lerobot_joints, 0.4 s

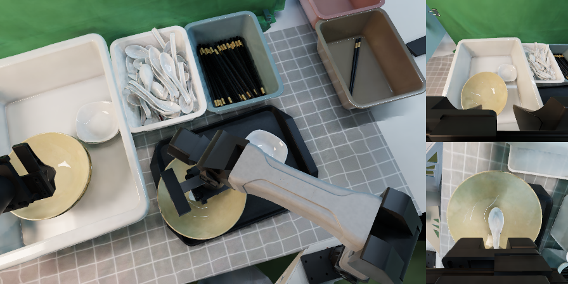R joints 45 109 91 -67 -7 -57, 263 -63 104, -3 15 -99, 98 20 0, 11. L joints 1 74 78 -48 1 0, 333 304 249, 72 0 -69, 1 -100 1, 74. Camera 154 -12 766, 30 -7 -95, -26 -97 -1
{"right_j1.pos": 44.6, "right_j2.pos": 109.0, "right_j3.pos": 91.2, "right_j4.pos": -67.1, "right_j5.pos": -7.3, "right_j6.pos": -56.7, "right_grip.pos": 15, "left_j1.pos": 0.7, "left_j2.pos": 74.1, "left_j3.pos": 78.5, "left_j4.pos": -48.2, "left_j5.pos": 0.5, "left_j6.pos": -0.5, "left_grip.pos": 100}

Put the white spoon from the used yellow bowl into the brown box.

{"right_j1.pos": 40.6, "right_j2.pos": 105.8, "right_j3.pos": 100.7, "right_j4.pos": -80.5, "right_j5.pos": -7.7, "right_j6.pos": -60.7, "right_grip.pos": 0, "left_j1.pos": 0.7, "left_j2.pos": 74.1, "left_j3.pos": 78.5, "left_j4.pos": -48.2, "left_j5.pos": 0.5, "left_j6.pos": -0.5, "left_grip.pos": 100}
